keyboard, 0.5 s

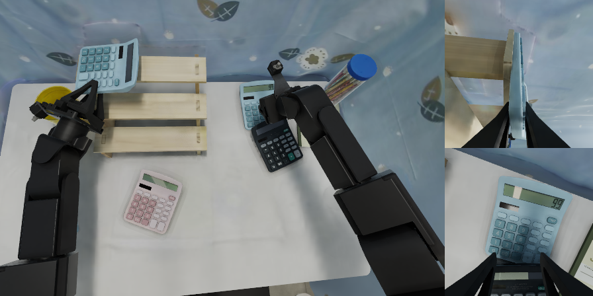R 180 575 288, -18 91 38, 91 1 41, 51. L -246 475 269, 33 -4 94, -11 -99 -1, 17. Camera 663, 8 96 27, 100 -8 0

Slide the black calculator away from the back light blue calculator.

L> z25
